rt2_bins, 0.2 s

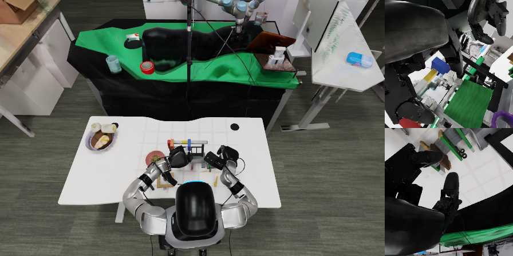R 342 -159 141, 25 37 -90, 96 -22 18, 25, tips -8 72 127, 0 106 126, -44 50 62. L 360 38 167, 77 -9 -64, 11 99 -1, 67, tips -18 -46 127, -20 -126 126, -52 -47 58. Camera -146 11 1138, 57 -3 -82, -7 -100 -1

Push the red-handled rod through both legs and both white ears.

0 121 131 119 129 132 132 201 128 128 128 128 128 128 128 128 128 128 128 128 128 128 128 197 128 128 128 128 128 128 128 128 128
